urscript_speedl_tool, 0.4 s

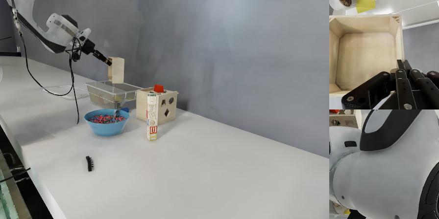R -315 122 1175, 73 60 33, -41 0 91, 5. Camera 356, 2 31 95, 100 -6 0

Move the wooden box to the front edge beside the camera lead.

speedl(in_tool([0.092, -0.018, -0.116, -0.03, 0.98, -0.05]), a=5)
rq_move(255)
